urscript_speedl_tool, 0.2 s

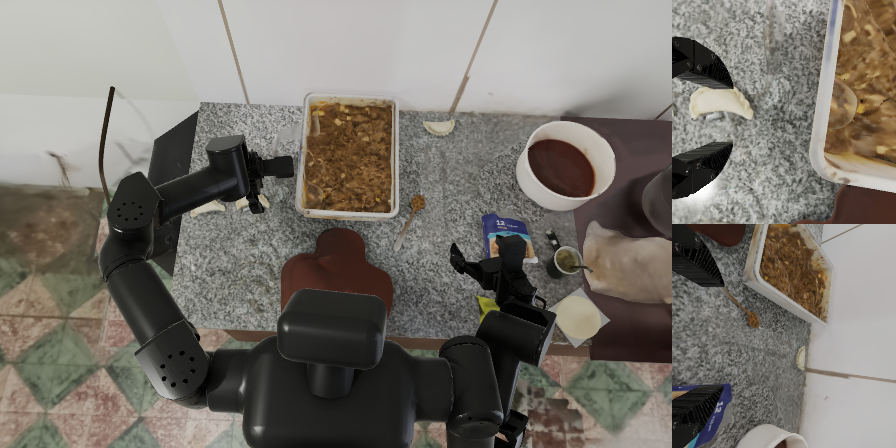R 350 1151 398, -18 59 79, 98 3 20, 105. L -210 1279 569, 7 100 5, 10 4 -99, 63. Camera 1356, 1 93 36, 100 -1 0

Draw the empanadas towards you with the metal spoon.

speedl(in_tool([0.000, 0.000, 0.000, 0.00, 0.00, 0.00]), a=5) # right
rq_move(0) # right
speedl(in_tool([-0.059, -0.051, 0.033, -0.06, -0.13, 0.17]), a=5) # left
rq_move(101) # left
